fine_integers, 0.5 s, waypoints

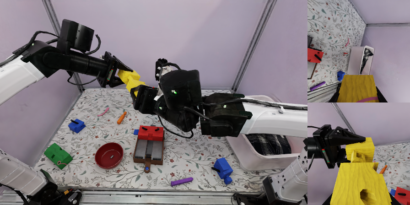R 186 54 385, 76 62 -20, 46 -73 -51, 60. L 290 113 387, 46 -73 -50, 24 -44 86, 44. Camera -172 9 649, 77 2 -64, 2 -100 -1
18566,5374,38502,-19860,-1380,-13352,5991,28969,11342,38733,20458,5563,3613,4397

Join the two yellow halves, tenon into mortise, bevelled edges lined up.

18809,5258,38435,-19893,-1355,-13397,1915,28302,11249,38650,20383,5563,3503,0
